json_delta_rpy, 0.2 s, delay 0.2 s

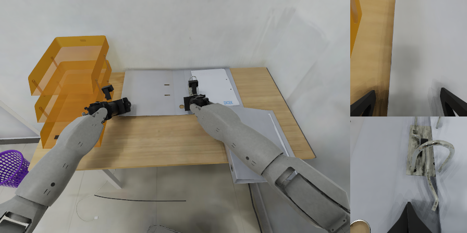R 727 158 17, 67 28 -68, 40 -92 2, 0. L 589 479 33, 73 5 -68, 32 -91 28, 77. Base. Head 16 55. Camera 139 73 694, 56 17 -81, 27 -96 -1

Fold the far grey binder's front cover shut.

{"right": {"rotation": {"roll": 0.3, "pitch": 0.1, "yaw": 0.0}}, "left": {"position": {"x": 4.1, "y": -5.9, "z": -1.0}, "rotation": {"roll": 0.9, "pitch": -0.2, "yaw": 0.7}}}
